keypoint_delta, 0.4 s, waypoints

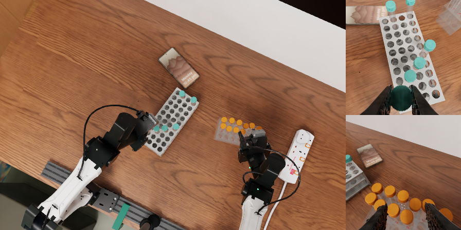R 249 1289 173, -18 43 89, 98 3 18, 37. L -88 1269 193, 53 75 40, 63 -3 -77, 20. Camera 1470, 0 98 18, 100 0 0

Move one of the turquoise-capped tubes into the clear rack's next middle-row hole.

R474455475460491483463488506 L504420498504492503512492497
